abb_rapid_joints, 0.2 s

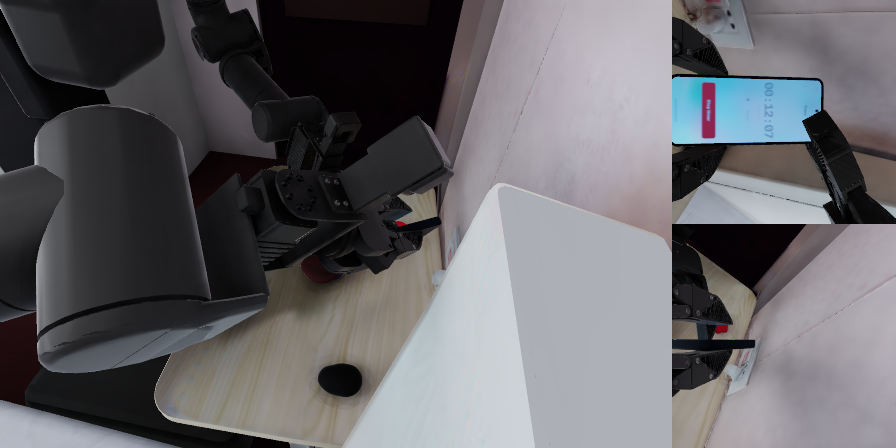R joints -2 -54 6 -118 -77 51 8, 441 -153 220, 44 70 -56, 54 -70 -46, 28. L joints -1 16 -44 -95 19 6 -5, 406 -124 124, 63 -74 -22, -72 -67 20, 75. Camera 427 -499 553, -15 70 -69, 98 22 0
T_ROB_R: MoveAbsJ [-1.8,-53.5,6.5,-118.1,-76.9,51.0,7.8], vmax, fine, tool0;
T_ROB_R: g_MoveTo 28.0;
T_ROB_L: MoveAbsJ [-1.0,16.4,-44.1,-94.9,19.0,5.8,-5.1], vmax, fine, tool0;
T_ROB_L: g_MoveTo 74.6;

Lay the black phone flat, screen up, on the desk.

T_ROB_R: MoveAbsJ [-0.7,-54.7,5.1,-118.6,-77.4,51.0,8.1], vmax, fine, tool0;
T_ROB_R: g_MoveTo 36.4;
T_ROB_L: g_MoveTo 33.8;
